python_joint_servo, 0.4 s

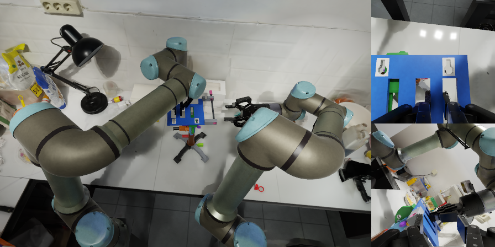R joints 54 -69 92 -23 -42 -59, 467 -193 314, -10 99 1, 51 4 86, 53. L joints 54 -75 81 -85 -100 -39, 495 16 266, -25 -2 -97, -8 100 0, 19. Camera -96 -38 1053, 56 2 -83, 6 -100 2
right.servo_j([0.943, -1.197, 1.609, -0.410, -0.732, -1.034])
right.gripper.move(0.053)
left.servo_j([0.942, -1.312, 1.412, -1.491, -1.740, -0.687])
left.gripper.move(0.019)

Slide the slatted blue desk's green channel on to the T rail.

right.gripper.move(0.052)
left.servo_j([0.936, -1.323, 1.427, -1.496, -1.741, -0.692])
left.gripper.move(0.000)
